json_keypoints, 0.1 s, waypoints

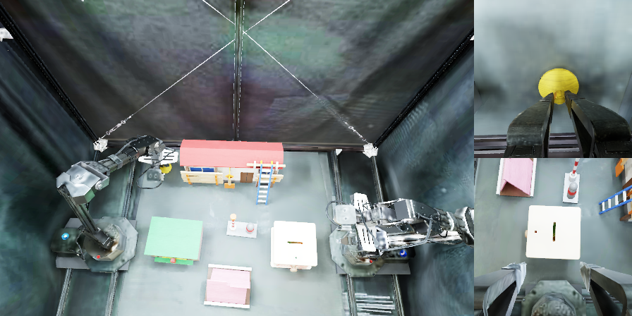R -4 -301 340, 1 45 -89, 100 0 1, 54. L 325 296 29, 0 0 -100, 1 100 0, 11. Camera -216 4 1238, 43 -1 -90, 2 -100 2
{"right": {"points": [-4.7, -355.2, 446.8, -41.2, -300.8, 339.6, 33.3, -300.8, 340.1]}, "left": {"points": [324.7, 295.9, 149.4, 325.2, 311.3, 29.4, 325.0, 280.5, 29.4]}}

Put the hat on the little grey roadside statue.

{"right": {"points": [-3.9, -355.3, 446.6, -40.3, -301.0, 339.3, 34.0, -300.8, 340.0]}, "left": {"points": [324.5, 295.6, 163.4, 325.1, 308.2, 43.4, 325.0, 283.0, 43.5]}}
